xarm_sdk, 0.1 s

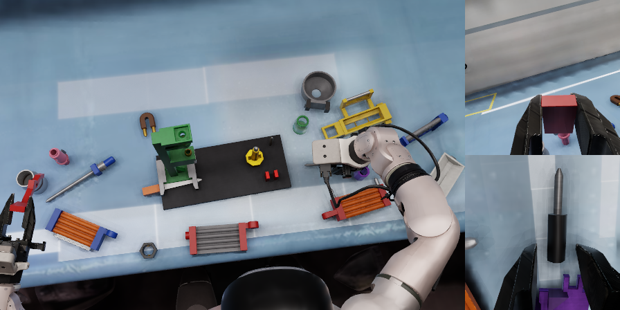R 315 -204 13, 7 26 -96, 100 -6 5, 32. L 257 385 180, 98 -21 6, -19 -96 -19, 24. Camera 86 37 952, 28 -3 -96, -10 -100 0
right.set_servo_cartesian([315.5, -203.7, 13.3, 176.8, -15.4, 87.2])
right.set_gripper_position(321)
left.set_servo_cartesian([257.3, 385.2, 179.6, -72.6, -78.7, -119.1])
left.set_gripper_position(240)

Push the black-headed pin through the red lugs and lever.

right.set_gripper_position(270)
left.set_servo_cartesian([257.3, 385.2, 179.7, -72.8, -78.7, -118.9])
left.set_gripper_position(0)
